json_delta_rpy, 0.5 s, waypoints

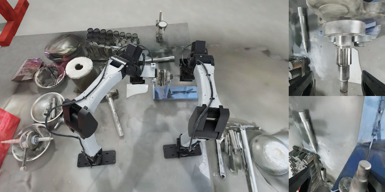R 372 -265 207, 49 12 -86, -87 9 -48, 66. L 366 -56 218, 37 -40 -84, -90 7 -43, 65. Camera -116 -34 873, 48 -2 -88, -9 -100 -2

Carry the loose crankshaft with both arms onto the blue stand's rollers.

{"right": {"position": {"x": -49.2, "y": -0.8, "z": 66.4}, "rotation": {"roll": -0.1, "pitch": 1.2, "yaw": 0.4}, "grip": 0.66}, "left": {"position": {"x": -25.9, "y": 28.1, "z": 57.0}, "rotation": {"roll": 1.8, "pitch": 1.8, "yaw": 0.6}}}
